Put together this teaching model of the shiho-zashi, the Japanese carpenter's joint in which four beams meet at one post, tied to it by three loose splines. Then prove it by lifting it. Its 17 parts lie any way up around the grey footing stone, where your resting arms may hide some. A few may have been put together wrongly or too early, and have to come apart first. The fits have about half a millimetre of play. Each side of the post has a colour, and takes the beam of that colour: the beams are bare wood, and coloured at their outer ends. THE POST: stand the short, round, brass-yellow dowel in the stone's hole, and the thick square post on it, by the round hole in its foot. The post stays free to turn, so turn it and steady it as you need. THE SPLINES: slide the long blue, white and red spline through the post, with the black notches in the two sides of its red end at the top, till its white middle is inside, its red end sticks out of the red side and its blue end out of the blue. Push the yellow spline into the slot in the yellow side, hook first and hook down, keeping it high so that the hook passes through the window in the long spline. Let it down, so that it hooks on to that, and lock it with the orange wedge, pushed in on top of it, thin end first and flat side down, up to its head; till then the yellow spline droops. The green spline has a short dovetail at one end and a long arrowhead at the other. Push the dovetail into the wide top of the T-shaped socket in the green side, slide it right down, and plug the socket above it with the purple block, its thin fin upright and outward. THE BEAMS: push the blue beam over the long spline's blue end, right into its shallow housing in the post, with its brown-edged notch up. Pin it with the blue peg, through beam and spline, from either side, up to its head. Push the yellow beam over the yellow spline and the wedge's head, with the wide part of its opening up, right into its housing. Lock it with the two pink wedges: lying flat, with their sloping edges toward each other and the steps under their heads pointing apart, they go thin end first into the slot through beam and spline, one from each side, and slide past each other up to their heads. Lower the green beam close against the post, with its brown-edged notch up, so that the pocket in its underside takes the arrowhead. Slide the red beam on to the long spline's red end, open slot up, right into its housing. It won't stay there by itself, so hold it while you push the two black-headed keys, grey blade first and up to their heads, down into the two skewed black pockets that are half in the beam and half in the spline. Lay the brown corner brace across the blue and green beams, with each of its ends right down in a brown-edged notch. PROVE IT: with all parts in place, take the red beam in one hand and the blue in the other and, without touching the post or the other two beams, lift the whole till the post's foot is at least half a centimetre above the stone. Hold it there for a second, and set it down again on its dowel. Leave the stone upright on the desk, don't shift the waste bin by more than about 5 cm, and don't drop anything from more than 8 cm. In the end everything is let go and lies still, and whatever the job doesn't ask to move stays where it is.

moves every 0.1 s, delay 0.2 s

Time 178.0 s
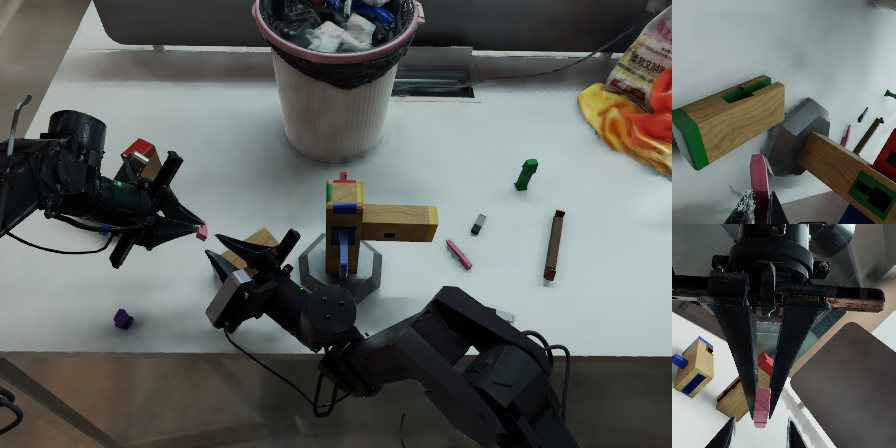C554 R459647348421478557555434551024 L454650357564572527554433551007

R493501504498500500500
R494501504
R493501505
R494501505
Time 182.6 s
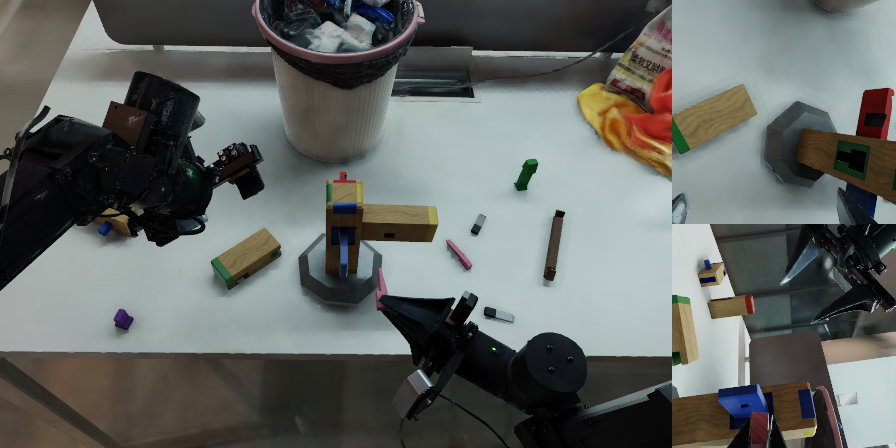C554 R516640325415496552512401511007 L470628351526583550587458524071

R510505510507498494494 L522496507507502515500
R510504510506498495493 L523497505506503513500
R504503503503498497493 L522498505506503513500
L524497506508503515500
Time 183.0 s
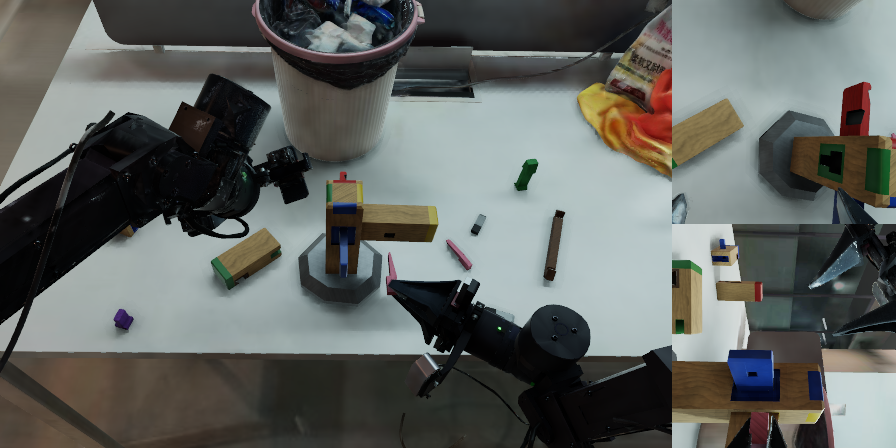C554 R520643331414499551502400502007 L480626351517581556594470516071

L527497504508503513500
L525498503507503512500
L520498504506502511500
L517499504506501511500
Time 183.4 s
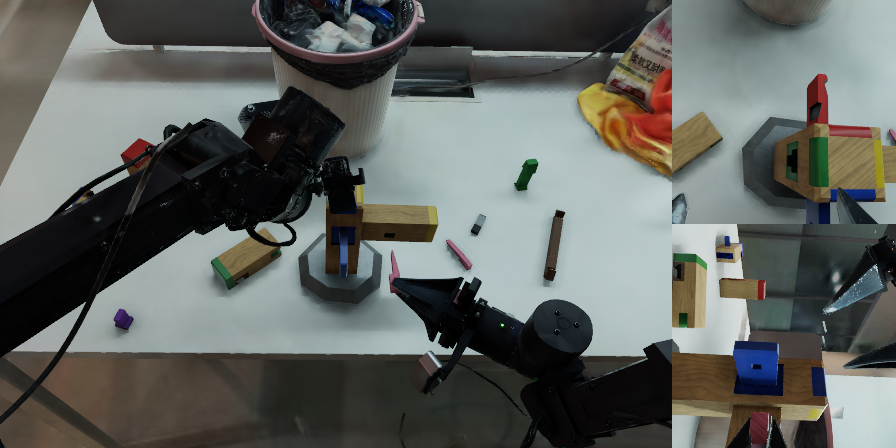C554 R520644331413500550501400501007 L491625352510578562598482507071

L514499502505501509500
L508499502504500507500
L505499502504500506500
L504499503504500506500
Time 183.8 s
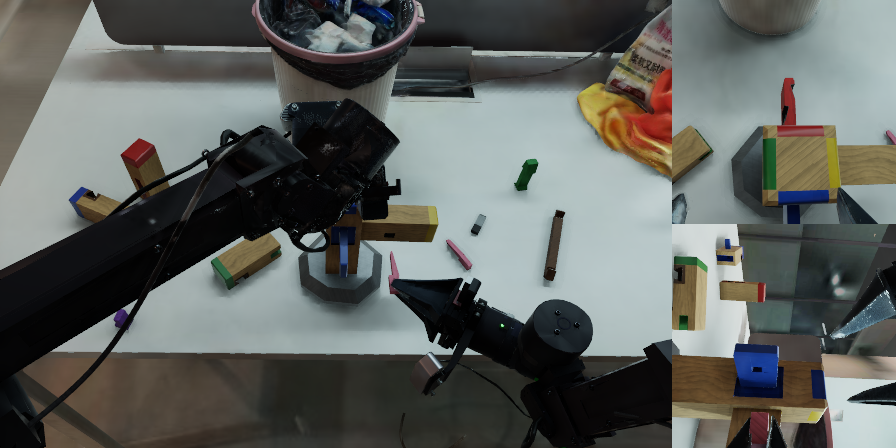C554 R520644331413500549501400501007 L499624352506575566600490502071

L505499503503500506500
L505499503503499505500
L504500502503499505500
L504500501503499505500
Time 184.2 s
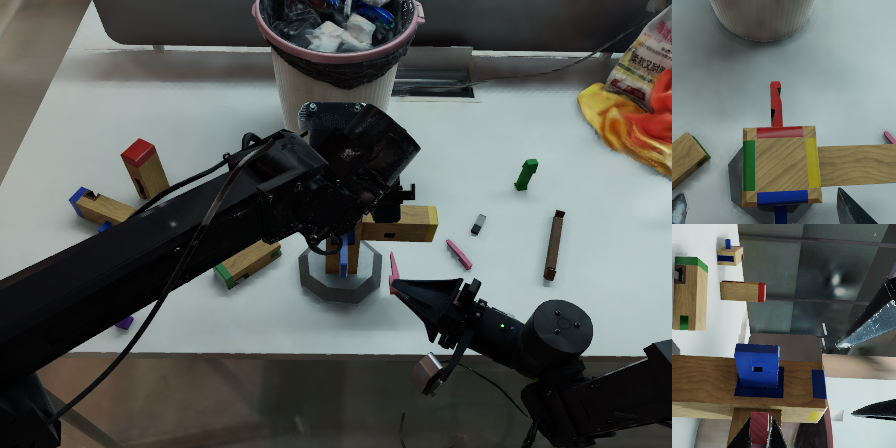C554 R520644331413500549501400501007 L502624352504573568600494500071

L503500502503499505500
L500500502503499504500
L497500503502499503500
L497500503502499503500
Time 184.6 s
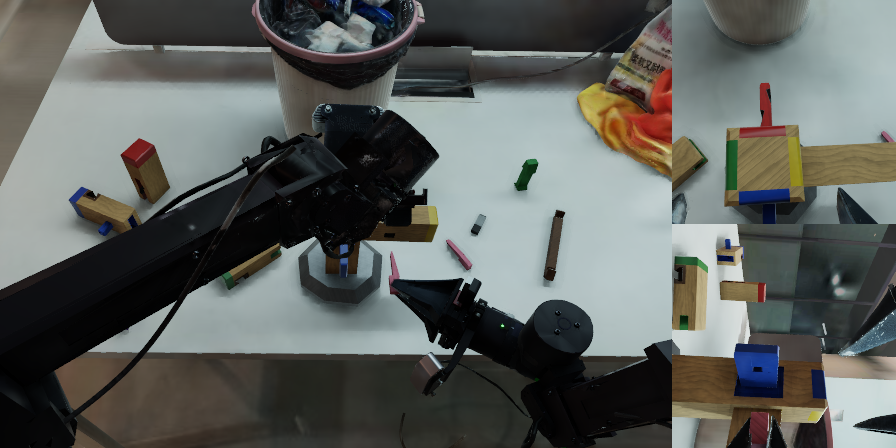C554 R520644331413500549501400501007 L505623351503572569600497499071

L497500503502498502500
L497500503502498502500
L498500502
hold
